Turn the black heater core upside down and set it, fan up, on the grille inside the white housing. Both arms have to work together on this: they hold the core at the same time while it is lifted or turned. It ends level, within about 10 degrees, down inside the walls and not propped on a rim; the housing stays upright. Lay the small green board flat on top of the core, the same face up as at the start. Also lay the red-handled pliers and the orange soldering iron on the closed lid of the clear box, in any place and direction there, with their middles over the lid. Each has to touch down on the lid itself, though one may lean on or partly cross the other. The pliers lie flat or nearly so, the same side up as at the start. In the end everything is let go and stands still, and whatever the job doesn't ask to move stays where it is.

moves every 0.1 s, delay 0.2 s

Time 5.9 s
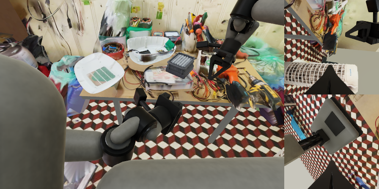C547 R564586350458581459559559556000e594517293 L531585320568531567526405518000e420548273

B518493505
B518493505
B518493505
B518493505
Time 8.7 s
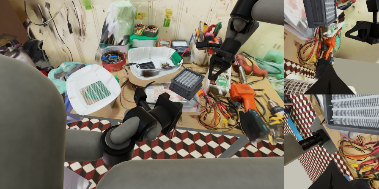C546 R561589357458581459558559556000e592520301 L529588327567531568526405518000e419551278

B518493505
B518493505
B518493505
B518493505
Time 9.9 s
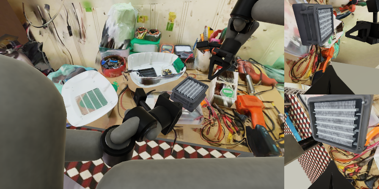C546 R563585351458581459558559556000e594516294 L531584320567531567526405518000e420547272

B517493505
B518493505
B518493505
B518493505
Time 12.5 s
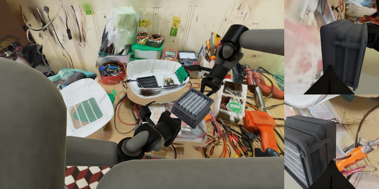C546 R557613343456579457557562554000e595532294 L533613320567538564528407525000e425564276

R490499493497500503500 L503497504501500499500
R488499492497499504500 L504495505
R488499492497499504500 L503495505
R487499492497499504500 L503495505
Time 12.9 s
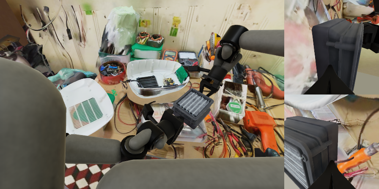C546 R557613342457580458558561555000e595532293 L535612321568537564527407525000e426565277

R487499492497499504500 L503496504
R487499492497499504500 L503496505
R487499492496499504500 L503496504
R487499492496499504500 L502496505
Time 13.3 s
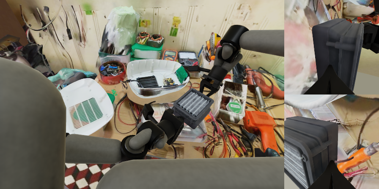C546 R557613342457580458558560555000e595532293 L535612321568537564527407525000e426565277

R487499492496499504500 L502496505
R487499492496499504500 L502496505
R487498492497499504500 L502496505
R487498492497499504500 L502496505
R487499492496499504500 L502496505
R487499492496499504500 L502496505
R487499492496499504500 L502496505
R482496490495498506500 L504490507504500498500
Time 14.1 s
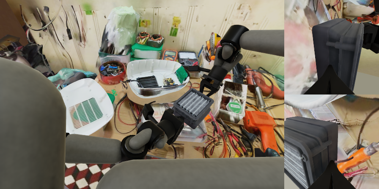C546 R557613342456580458558560554000e596532293 L535612321568537564527407525000e426564277

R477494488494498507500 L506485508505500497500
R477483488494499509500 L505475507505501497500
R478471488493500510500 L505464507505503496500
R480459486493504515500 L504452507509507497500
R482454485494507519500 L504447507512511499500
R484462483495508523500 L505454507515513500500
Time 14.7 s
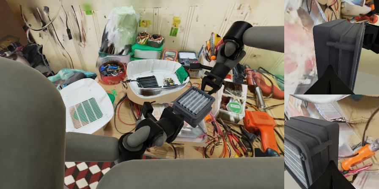C546 R557607341452577458557564551000e597530291 L535607321569536562527407524000e424561277

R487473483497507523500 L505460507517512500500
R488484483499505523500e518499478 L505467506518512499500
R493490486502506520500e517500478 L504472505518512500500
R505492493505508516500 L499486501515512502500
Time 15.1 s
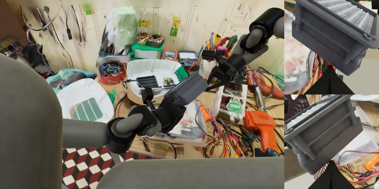C546 R554593337428559463543579543000e604526283 L535595322578529555532405504000e421550276

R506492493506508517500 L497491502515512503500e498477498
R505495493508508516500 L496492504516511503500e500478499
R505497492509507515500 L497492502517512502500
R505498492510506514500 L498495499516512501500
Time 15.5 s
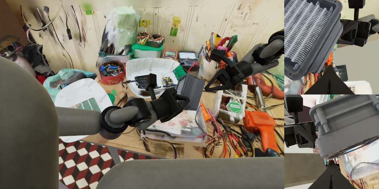C546 R553589334412539474524585547000e611526274 L536588323587519546532408477000e420543275

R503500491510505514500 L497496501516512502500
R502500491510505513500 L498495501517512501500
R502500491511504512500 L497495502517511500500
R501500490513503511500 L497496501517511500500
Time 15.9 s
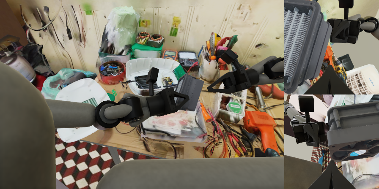C546 R553587332404523487511580559000e615526266 L535586323593512534528417452000e420538275

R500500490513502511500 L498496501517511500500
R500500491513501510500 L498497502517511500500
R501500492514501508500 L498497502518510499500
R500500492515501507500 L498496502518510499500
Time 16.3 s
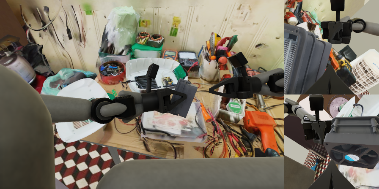C546 R554586330401510494502567574000e617527261 L533586323597506522520431430000e420537275

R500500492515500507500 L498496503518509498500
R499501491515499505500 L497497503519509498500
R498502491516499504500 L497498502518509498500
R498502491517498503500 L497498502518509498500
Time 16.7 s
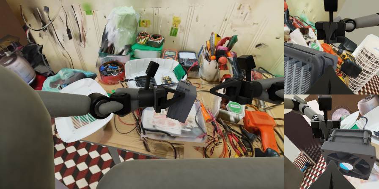C546 R554585329400500497498548588000e617529260 L532585324600501509508452413000e421538277

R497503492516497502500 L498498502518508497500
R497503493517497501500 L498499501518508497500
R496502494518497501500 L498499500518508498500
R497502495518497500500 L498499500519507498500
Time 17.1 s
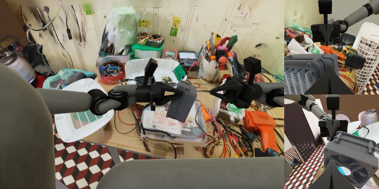C546 R552584326400496495494521598000e618532260 L530584325600498495494479402000e422541280

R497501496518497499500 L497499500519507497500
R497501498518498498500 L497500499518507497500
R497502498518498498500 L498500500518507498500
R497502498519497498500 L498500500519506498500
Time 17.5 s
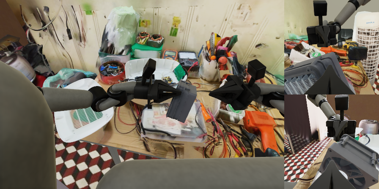C546 R551584325400498490490498600000e618535262 L529584325599497486486503401000e424543282

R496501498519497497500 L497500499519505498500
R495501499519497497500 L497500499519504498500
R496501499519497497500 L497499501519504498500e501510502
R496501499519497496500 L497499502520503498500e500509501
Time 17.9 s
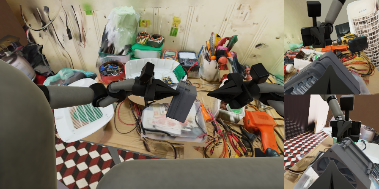C546 R550584324401504487487471595000e618538264 L528584325597501477477530407000e425546284

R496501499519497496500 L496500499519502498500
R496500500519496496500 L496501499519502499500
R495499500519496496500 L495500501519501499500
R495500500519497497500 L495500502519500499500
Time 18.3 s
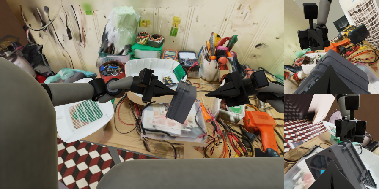C546 R548585324402512485481448583000e617539266 L526584324596507473474555421000e425548284

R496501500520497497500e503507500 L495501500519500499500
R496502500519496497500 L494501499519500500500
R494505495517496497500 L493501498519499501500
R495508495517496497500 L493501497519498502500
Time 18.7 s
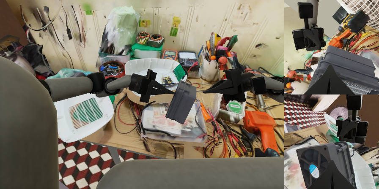C546 R546583325403521486475426563000e617541267 L524585325596514475473575440000e425548284

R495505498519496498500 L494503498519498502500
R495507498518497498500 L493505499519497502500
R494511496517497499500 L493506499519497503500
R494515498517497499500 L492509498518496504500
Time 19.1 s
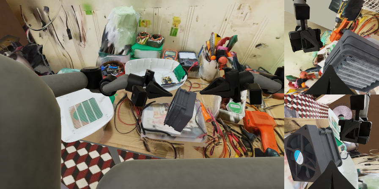C546 R544584325405527488470413538000e619545266 L522585324596523482472589463000e421547280

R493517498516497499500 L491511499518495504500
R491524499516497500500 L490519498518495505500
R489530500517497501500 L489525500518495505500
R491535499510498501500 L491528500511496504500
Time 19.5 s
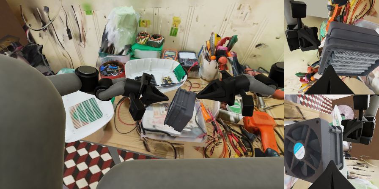C546 R542589325406531491468406513000e619552264 L519590323594532495467593487000e417546275

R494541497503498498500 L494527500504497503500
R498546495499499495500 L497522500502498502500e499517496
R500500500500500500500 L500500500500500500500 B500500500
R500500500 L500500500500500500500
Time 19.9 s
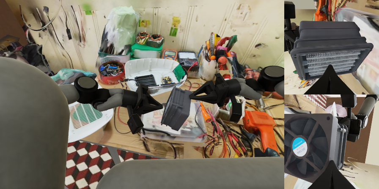C546 R538591327403524492476403496000e617566264 L516600324592538504462592498000e415548271

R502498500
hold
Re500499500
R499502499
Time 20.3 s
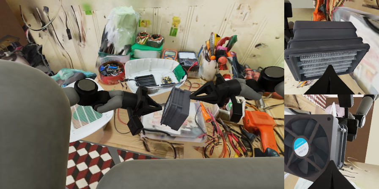C546 R538591327403524493477403497000e617566264 L515601324592538505462592497000e414551270

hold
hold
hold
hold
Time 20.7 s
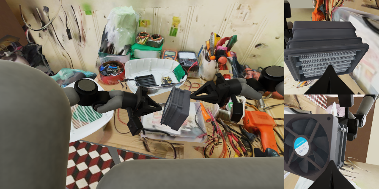C546 R538591327403524493476403497000e617565264 L515601324592538505462592498000e414551270

hold
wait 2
R506495499 L496495501
R511490497 L491491502
R517492497501500491500 L491480502502502510500
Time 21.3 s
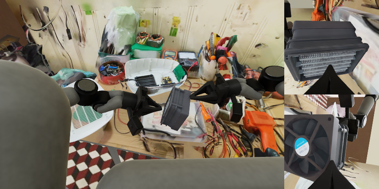C546 R538591327403525493475403496000e618564263 L515601324592539505462592498000e414550270

R520497496502500482500e511462494 L494471501504504520500
R522500497503501476500e510453494 L497467500506507525514
R522501498503502476500 L495472499506507527508
R522505497503501476500 L499475498505506527521
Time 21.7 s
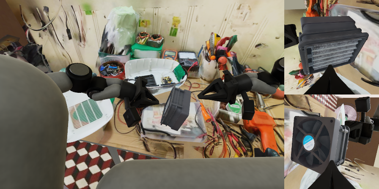C546 R546588326410544494456410494000e621552261 L512592326581558504441581504002e414539270

R523503499503501476500 L503473497505507527515
R522503498503502476500 L513478496505508527527
R522504498503502476500 L518482497505507527520
R522507495503501476500 L523490498505506527528
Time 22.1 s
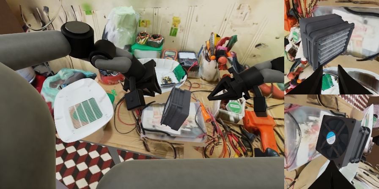C546 R553590324427568497432427491000e622535260 L511584325556583503418555512027e418528274

R521507496503502477500 L525494498506506527520
R514504497501501486500 L527497496505507526528
R506500500500501496500e500498498 L527497496505507527520
L527507498505506524523
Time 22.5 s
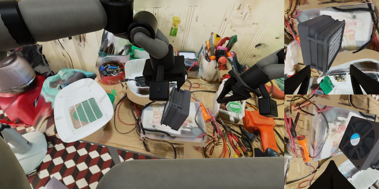C546 R561592323452588502413452489000e619521258 L520580325521598506404519522063e431521286

R501499501 L528516497504506521514
R503499502 L515513497501503513507e536489511
R503500502 L505504498500501505500e515487500
R503500502 L499496502
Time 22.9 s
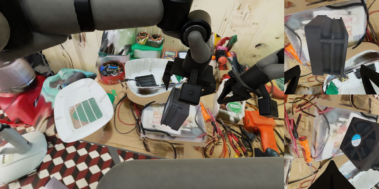C546 R560593323452588502412453490000e619520257 L530584324491599510405488530089e449519297

hold
hold
hold
hold
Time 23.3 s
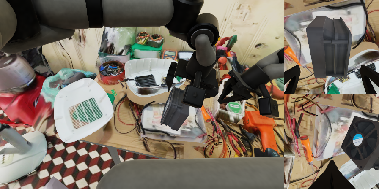C546 R561593323453588502412453490000e619521257 L530585324488599511406485530089e453516298

hold
L498513501
L497526503500499499500
L496529502e503502501
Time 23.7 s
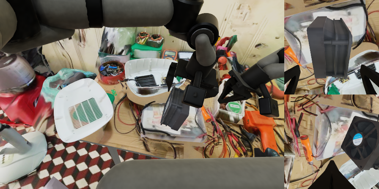C546 R561593323453588502412453490000e619521257 L530585324488599511406485530089e453516298

L497523501e506497500
L499510504
L501506502
L500504502501500500467
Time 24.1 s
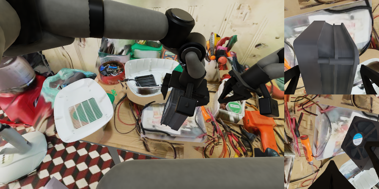C546 R561593323453588502412453490000e619521257 L529595325489599510405486529089e453517298

L500503501500500501467
L500503500500500501481
L499502500500500501491
L499502500500500500491
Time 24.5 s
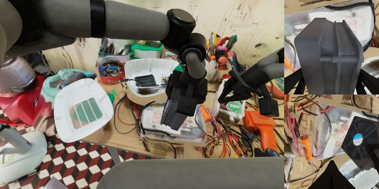C546 R561593323453588502412453490000e619521257 L529595326489599510405486529066e453517298

L499502500500500500491
L499502500
L499502500
L499502500
L500502500
L500502500
L499502500
L499502500
L499502500
L499502500
L499502500
L499502500
L500502500
L500502500
L499493500500499498490
L500484499500499496490
L499482498499497490490
L501483499498496483490
L500486501498495481490
L497490502499495482490
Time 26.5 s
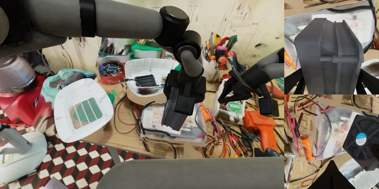C546 R561593323453588502412453490000e619521257 L528593324497600508404495527066e449517296

L498491501499495482490
L499490501499495481490
L499491502499495481490
L498493502499495481490
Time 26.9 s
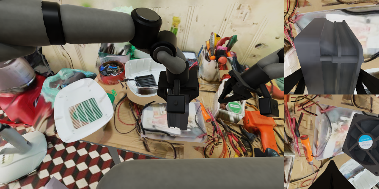C546 R561593323453588502412453490000e619521257 L527591324522597505404521520066e437519290

L499494501499495481490
L499495500499495481490
L501496500499495481490
L501497500498495481490
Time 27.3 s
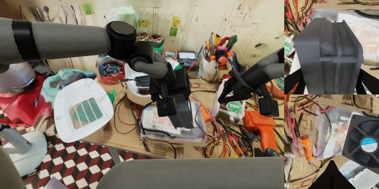C546 R561593323453588502412453490000e619521257 L526591323549587505413548512066e427524283

L501499500498496481490
L500500499499496481490
L501501498499495481490
L502502496498496481490
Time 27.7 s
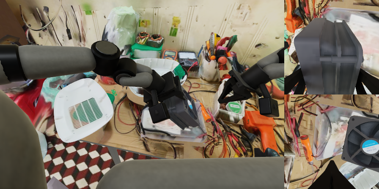C546 R561593323453588502412453490000e619521257 L525593323567574506426567506066e422529279

L503504497498497482490
L503505498498497485490
L501504500499497488490
L502499500500498492490
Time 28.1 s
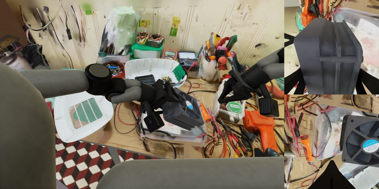C546 R561593323453588502412453490000e619521257 L525596322582556508444583500066e419535275

L502497501500499495490
L502497502501499497490
L502498502501499497490
L502500502501499497490
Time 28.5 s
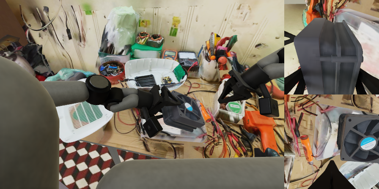C546 R561593323453588502412453490000e619521257 L525599321587549510451587497066e418539275

L502500502500500497490
L502500501500500497490
hold
hold
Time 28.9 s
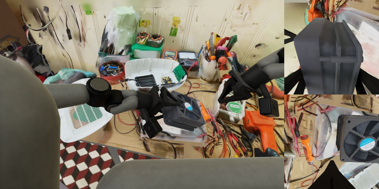C546 R561593323453588502412453490000e619521257 L525600322588546511454589497066e418540275

L502498501
L502498501
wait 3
L501499499500500500514
L500499500500500500509
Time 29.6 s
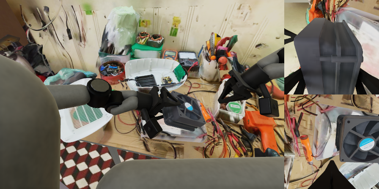C546 R561593323453588502412453490000e619521257 L525600322588545511455589497066e418541275

L499500501500500500506
hold
hold
hold
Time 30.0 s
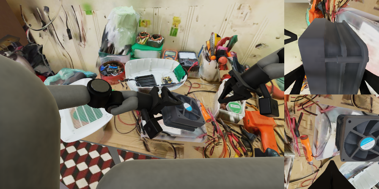C546 R561593323453588502412453490000e619521257 L525600322589545511455589497075e418541275

L500501500501500500515
L500502500501500500515
L498506500500500501508
L496509501
L494511500
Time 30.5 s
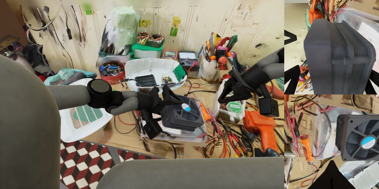C546 R561593323453588502412453490000e619521257 L525601321588546510454589498089e418542275

L494510500500500501500
L494509500
L495510499500500501500
L496508498
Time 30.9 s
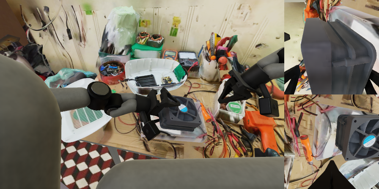C546 R561593323453588502412453490000e619521257 L524604322588547511453588498090e418543275

L497506498499500501500
L493503499
L489502498
L487500498
